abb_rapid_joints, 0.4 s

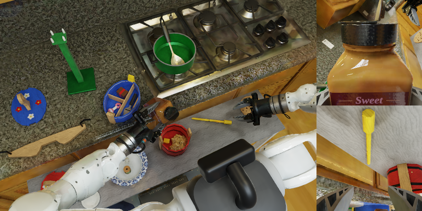R joints 100 -31 -156 -112 -112 31 -37, 271 -316 12, 41 65 -64, -84 54 0, 39. L joints -19 -27 65 -117 -12 -35 28, 380 -4 104, 35 -93 -6, -66 -20 -72, 70. Camera 1 194 977, 42 -20 -89, -43 -90 0
T_ROB_R: MoveAbsJ [100.4,-30.9,-155.8,-112.3,-112.4,31.2,-37.2], vmax, fine, tool0;
T_ROB_R: g_MoveTo 38.9;
T_ROB_L: MoveAbsJ [-19.2,-27.5,64.7,-117.0,-12.5,-34.6,27.7], vmax, fine, tool0;
T_ROB_L: g_MoveTo 70.3;

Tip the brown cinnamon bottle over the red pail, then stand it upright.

T_ROB_R: g_MoveTo 40.0;
T_ROB_L: MoveAbsJ [-11.4,-27.4,60.9,-115.8,17.0,-14.8,44.1], vmax, fine, tool0;
T_ROB_L: g_MoveTo 59.6;
